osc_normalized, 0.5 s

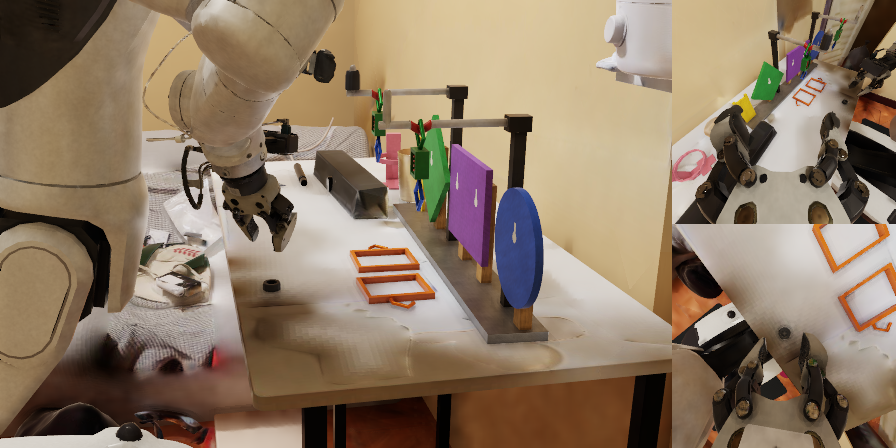R 234 10 82, 26 45 -85, 87 -50 0, 47. L 323 399 273, 61 -76 -23, -78 -63 2, 99. Camera 215 -1115 445, 10 95 -29, 99 -10 0

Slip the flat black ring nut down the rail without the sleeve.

[-0.036, -0.037, -0.076, -0.027, 0.018, 0.002, 0.21, 0.000, 0.000, 0.000, 0.000, 0.000, 0.000, -0.67]
